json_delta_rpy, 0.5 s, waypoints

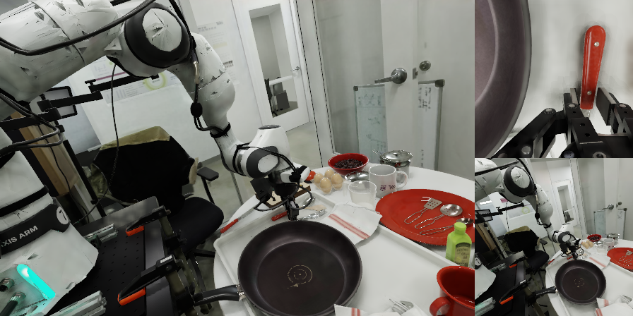R 580 136 26, 0 -1 -100, 25 97 -1, 26. Camera 259 -473 548, 28 90 -34, 89 -38 -27

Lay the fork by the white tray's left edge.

{"arm": {"position": {"x": 2.8, "y": 1.5, "z": -9.2}, "rotation": {"roll": 0.5, "pitch": -0.2, "yaw": -1.8}, "grip": 0.00}}
